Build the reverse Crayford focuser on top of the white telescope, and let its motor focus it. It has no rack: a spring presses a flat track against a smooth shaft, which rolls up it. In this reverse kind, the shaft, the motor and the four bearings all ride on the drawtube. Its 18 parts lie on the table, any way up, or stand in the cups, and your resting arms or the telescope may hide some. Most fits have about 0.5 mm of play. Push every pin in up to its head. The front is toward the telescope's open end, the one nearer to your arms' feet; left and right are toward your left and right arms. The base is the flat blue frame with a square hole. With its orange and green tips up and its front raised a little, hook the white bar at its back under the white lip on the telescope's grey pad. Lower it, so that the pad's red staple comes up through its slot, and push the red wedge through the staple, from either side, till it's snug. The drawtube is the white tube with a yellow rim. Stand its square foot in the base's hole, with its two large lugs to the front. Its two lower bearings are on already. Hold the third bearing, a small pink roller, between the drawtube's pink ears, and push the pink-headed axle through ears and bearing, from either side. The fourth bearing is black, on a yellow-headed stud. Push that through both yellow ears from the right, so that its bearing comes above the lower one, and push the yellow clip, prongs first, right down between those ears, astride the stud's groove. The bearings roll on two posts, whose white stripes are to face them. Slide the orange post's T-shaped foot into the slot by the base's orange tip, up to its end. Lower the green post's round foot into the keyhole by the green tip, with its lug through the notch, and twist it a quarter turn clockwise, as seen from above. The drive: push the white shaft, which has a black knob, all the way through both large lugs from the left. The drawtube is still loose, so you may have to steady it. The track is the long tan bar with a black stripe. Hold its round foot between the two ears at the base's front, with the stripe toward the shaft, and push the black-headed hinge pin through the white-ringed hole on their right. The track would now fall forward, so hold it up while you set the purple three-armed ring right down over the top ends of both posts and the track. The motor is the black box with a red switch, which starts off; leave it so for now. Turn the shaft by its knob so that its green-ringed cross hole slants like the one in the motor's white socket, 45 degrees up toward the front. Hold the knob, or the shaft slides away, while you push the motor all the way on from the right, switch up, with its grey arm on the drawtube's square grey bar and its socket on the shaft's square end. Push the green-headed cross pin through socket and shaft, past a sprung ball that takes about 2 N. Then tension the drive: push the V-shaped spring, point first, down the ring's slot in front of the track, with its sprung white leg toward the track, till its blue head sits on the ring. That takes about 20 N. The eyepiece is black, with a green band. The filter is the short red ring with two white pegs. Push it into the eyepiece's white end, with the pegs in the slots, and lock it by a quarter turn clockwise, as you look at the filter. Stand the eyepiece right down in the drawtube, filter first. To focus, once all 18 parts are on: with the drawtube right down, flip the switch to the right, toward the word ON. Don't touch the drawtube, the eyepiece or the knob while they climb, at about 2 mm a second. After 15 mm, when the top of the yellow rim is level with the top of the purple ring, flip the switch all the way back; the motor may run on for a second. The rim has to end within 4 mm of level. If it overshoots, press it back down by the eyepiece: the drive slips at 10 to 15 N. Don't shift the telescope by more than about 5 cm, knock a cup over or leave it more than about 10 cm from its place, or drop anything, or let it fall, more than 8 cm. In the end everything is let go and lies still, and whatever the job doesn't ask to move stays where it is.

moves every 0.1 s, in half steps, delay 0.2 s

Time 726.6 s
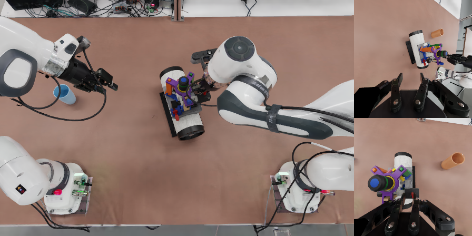C569 R526690353489597519596505529026e623590268 L441670344553585501585447501054e339601245

R464510488492498502500
R458510486493498504500
R456510485491498505500
R457510484491498505500
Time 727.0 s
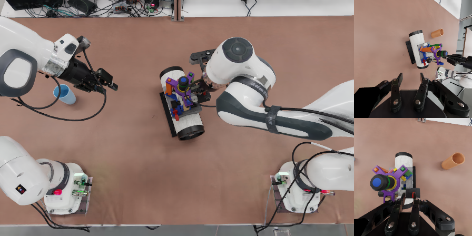C569 R525689352490597520596504529026e623590269 L441670344553585501585447501054e339601245

R457510484491498505500
R458510486491498505500
R458512486491498505500
R458512486491498505500
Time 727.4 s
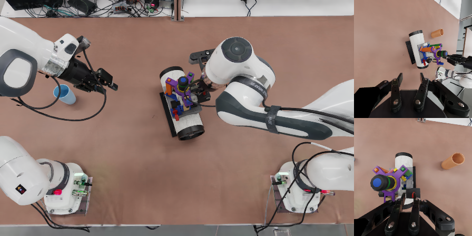C569 R525689352490597520596504528026e623590269 L441670344553585501585447501054e339601245

R460512485491496505500
R460512485491496505500
R463514486491498505500
R463514486492498506500
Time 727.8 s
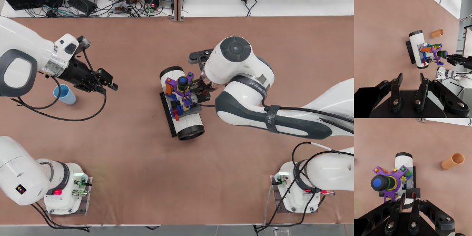C569 R525689352490598520596504528026e623590269 L441670344553585501585447501054e339601245

R463514486492498506500
R463514486492498506500
R463514486492498506500
R463514486492498506500
R463514486492498506500
R463514486492498506500
R463514486492498506500
R500500500500500500500
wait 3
R504508500497500499500
R509514500493500499500
R498514496494498501500
R490514494493498504500
R482512492493498504500
R482512492493498504500
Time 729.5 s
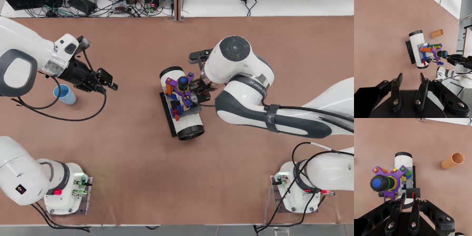C569 R525689352490598519596504528026e623590270 L441670344553585501585447501054e339601245

R476512490494498506500
R469512489494498506500
R463510486492496506500
R457510484493496508500
R457512484493496508500
R457512484493496508500
R457512484493496508500
R457512484493496508500
R459512483493496508500
R459512483493496508500
R459512483493496508500
R459512483493496508500
R459514483493496508500
R459514483493496508500
R459514483493496508500
R459514483493496508500
R459514483493496508500
R459514483493496508500
R500500500500500500500
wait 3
R504508500497500499500
R509514500496500500500
R501514497494498501500
R490514494495498503500
R490512494495498503500
R482512492493498504500
R476512490494498506500
R471510488494498506500
R466510487493496508500
R460510485493496508500
R455510483493496508500
R455512483493496508500
R455512483493496508500
R455512483493496508500
R455512483493496508500
R455512483493496508500
R457512482493496508500
R457512482493496508500
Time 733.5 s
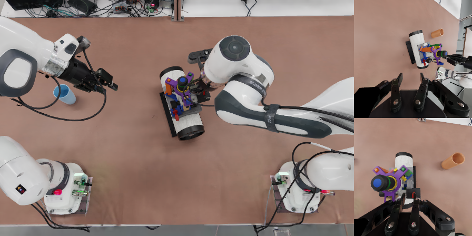C569 R525689352490598519596504528026e622590270 L441670344553585501585447501054e339601245

R457512482493496508500
R457512482493496508500
R457512482493496508500
R457512482493496508500
R457512482493496508500
R457512482493496508500
R457512482493496508500
R500500500500500500500
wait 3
R500498500
hold
R502496499
R503494501
R503492501
R503492501
R503492501
R503492501
R492492498
R480490493499498503500
R472492490
R466494487498498505500
R462494484498498505500
R462494484498498505500
R457494482497498506500
R451494481497498506500
R446494479498498508500
R440494478496496509500
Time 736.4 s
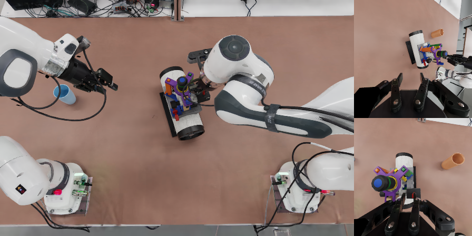C569 R524688352490598520596504528026e622590270 L441670344553585501585447501054e339601245

R440496478496496509500
R441496479496496509500
R443496478496496509500
R443496478496496509500
R444496480496496509500
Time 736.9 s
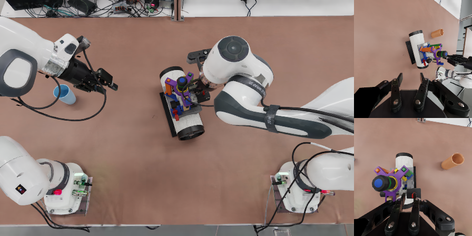C569 R524688352491598520596503528026e622590270 L441670344553585501585447501054e339601245

R444496480496496509500
R444496480494496510500
R444496480494496510500
R444496480494496510500
R444496480494496510500
R444496480496496509500
R444496480496496509500
R444496480496496509500
R444496480494498510500
R444496480494498510500
R444496480494496510500
R444496480496496509500
R500500500500500500500
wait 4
R503494501
R505486502
R505472502
R507458501
R511452499496498509500
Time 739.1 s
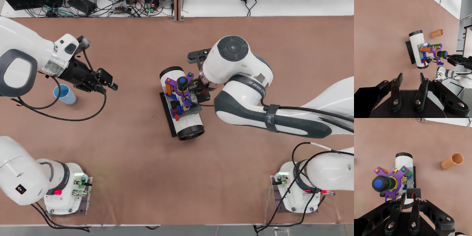C569 R524688352491598520596503528026e623590270 L441670344553585501585447501054e339601245

R514452497491496514500
R522456495489494517500
R528462494488494520500
R530468493486494521500
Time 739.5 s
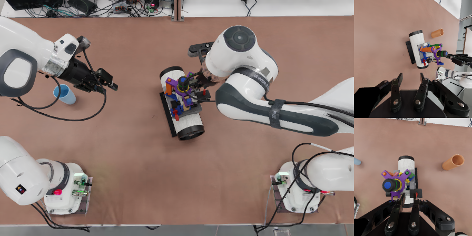C569 R523681354486597518596509527026e624590269 L441670344553585501585447501054e339601245

R533474489485494524500
R536480490483494527500
R537482489482494530500
R540488490479492534490
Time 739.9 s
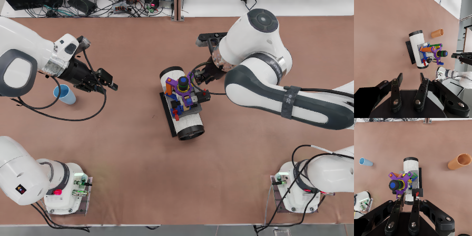C569 R524674355473596512593523528026e627590266 L441670344553585501585447501054e339601245

R541492492479492536490
R538504491476492540484
R536512490475492543493
R529526487476492545488
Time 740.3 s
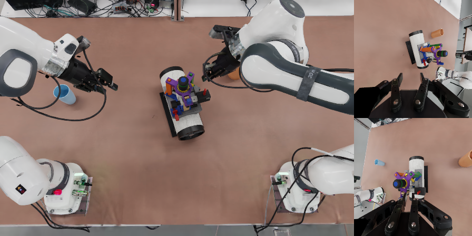C569 R528670356454589499585545527015e632590265 L441670344553585501585447501054e339601245

R522536486476492545493
R512546484477492542493
R503552485480494538500
R496550488483494532500
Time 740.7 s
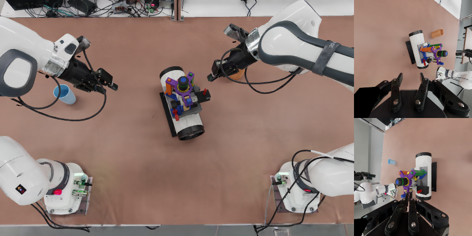C569 R531673356435575488572566523003e635589268 L441670344553585501585447501054e339601245

R493548490486496525500
R492542493488496520500
R492536493491496516498
R493532495491496516498
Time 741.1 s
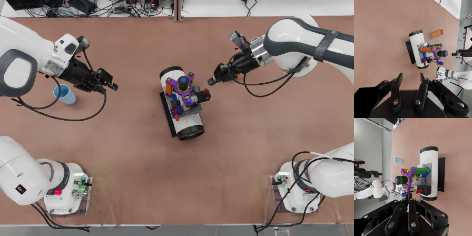C569 R530678355426564481561577519002e635589272 L441670344553585501585447501054e339601245

R494530494492498515498
R494530494492498515498
R497528495494498514498
R499522494495498512498
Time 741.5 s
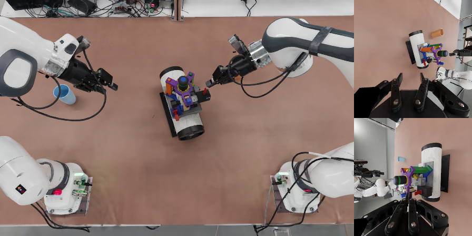C569 R529681355422559478557581517002e633589276 L441670344553585501585447501054e339601245

R500518496496500509498
R500512496497500506498
R500510496
R500510496
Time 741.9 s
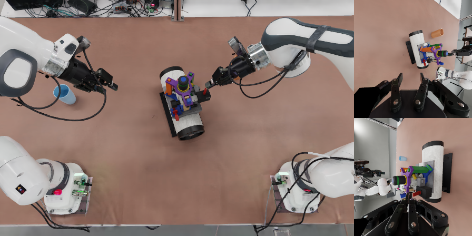C569 R529683355421557476554582516002e633589278 L441670344553585501585447501054e339601245

R500510496
R503510496
R503510496
R502506499
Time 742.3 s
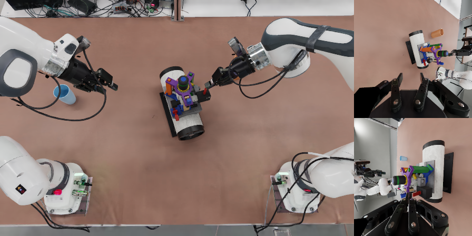C569 R529683354420555476553583516002e633589278 L441670344553585501585447501054e339601245

hold
hold
hold
hold
